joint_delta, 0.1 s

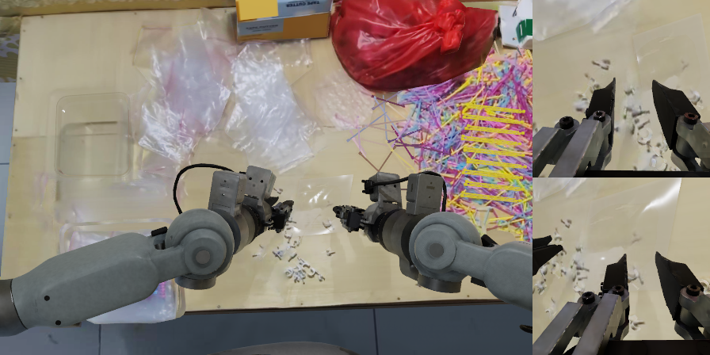R joints 7 14 -70 127 127 -6 38, 381 -181 42, 43 31 -85, -13 -91 -40, 23. L joints 4 -55 54 -113 -112 23 -52, 410 -79 39, 35 -46 -82, -44 -85 29, 28. Camera 122 -11 1178, 28 -4 -96, -13 -99 0

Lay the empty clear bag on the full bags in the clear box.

R472502517490490499494499 L504495504509508497507499
